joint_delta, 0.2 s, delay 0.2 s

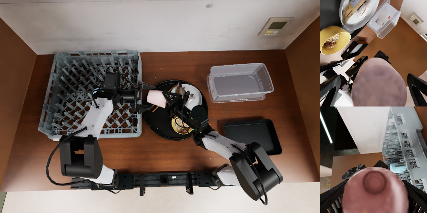R joints 29 87 28 54 -16 94, 347 -4 213, 71 71 -7, -11 1 -99, 74. L joints -5 98 68 -30 65 -76, 353 54 208, 10 -93 -35, 71 -18 68, 92. Camera 34 29 919, 36 -1 -93, -3 -100 0

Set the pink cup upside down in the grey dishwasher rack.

R500500500500500500459 L499492503502488496497
